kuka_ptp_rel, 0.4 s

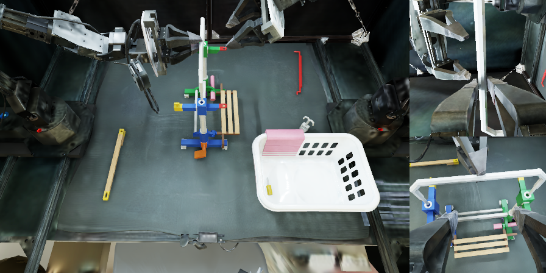R joints -11 -20 19 7 38 -9, 55 -49 324, 6 79 -61, 100 -7 0, 59. L joints 13 -14 48 21 -37 73, 57 24 299, -1 -100 1, 0 -1 -100, 9. Camera -399 -5 674, 50 2 -87, 1 -100 -2

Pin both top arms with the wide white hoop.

R: GRIP(59.6)
L: PTP_REL {A1 -0.06, A2 0.85, A3 0.68, A4 -0.74, A5 -1.42, A6 0.91}
L: GRIP(0.0)
